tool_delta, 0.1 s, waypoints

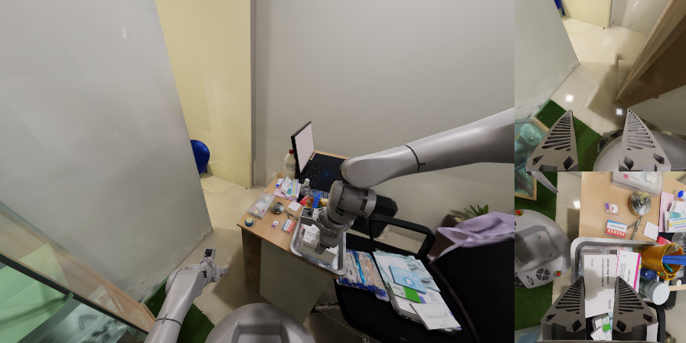R 259 558 341, 12 96 25, 42 -28 86, 73. L -213 859 368, -1 89 46, 100 2 0, 119. Base. Camera 642, 0 54 84, 100 -1 0

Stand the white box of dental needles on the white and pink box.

R498507460500500500496 L500500500500500500499 B499499500
